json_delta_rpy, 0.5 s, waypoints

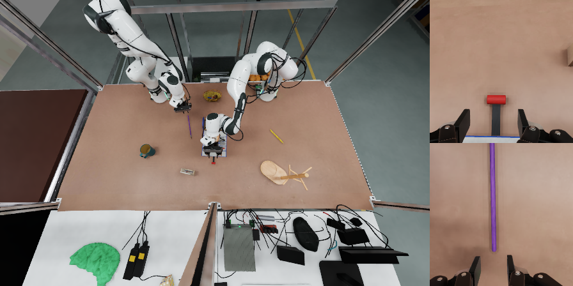R 225 -241 87, 0 0 -100, 20 -98 0, 35. L 632 3 81, 51 -2 -86, -5 -100 0, 59. Camera 859 38 1039, -33 -2 -94, 0 100 -2

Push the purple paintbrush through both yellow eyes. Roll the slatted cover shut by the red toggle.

{"right": {"position": {"x": 0.4, "y": 5.5, "z": -47.2}}, "left": {"position": {"x": 25.3, "y": -5.2, "z": -38.8}, "rotation": {"roll": -1.0, "pitch": 0.0, "yaw": -0.5}}}
